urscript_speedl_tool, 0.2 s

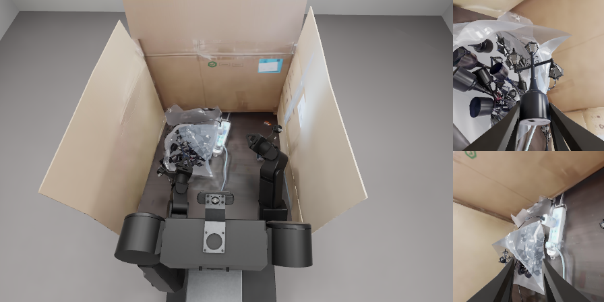R 95 953 598, -53 38 76, 62 78 5, 31. L -192 1077 552, 6 21 98, 40 -90 16, 32. Camera 1207, -1 87 49, 100 1 0

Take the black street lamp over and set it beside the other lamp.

speedl(in_tool([0.002, -0.003, 0.002, 0.03, 0.03, 0.08]), a=5) # right
rq_move(175) # right
speedl(in_tool([0.006, 0.038, 0.016, -0.19, -0.18, -0.45]), a=5) # left
rq_move(255) # left
